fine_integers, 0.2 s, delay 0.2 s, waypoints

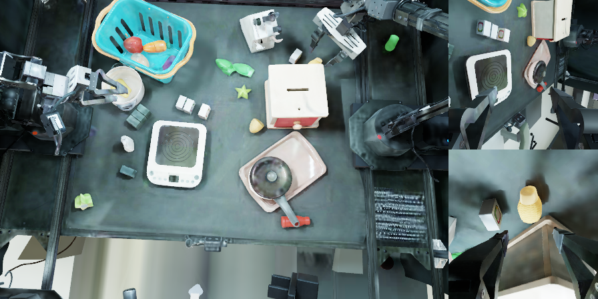R 210 -276 71, -14 22 -97, -69 -72 -7, 52. L 5 229 235, -2 -79 -61, -3 -61 79, 62. Camera -269 -26 942, 22 1 -98, 5 -100 0
21041,-27645,7147,-27589,10900,3167,5161,546,22878,23490,22282,-382,-33,6240

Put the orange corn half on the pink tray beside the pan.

21177,-27657,5678,-27806,10197,3271,5292,534,22889,23490,22298,-367,-12,6240
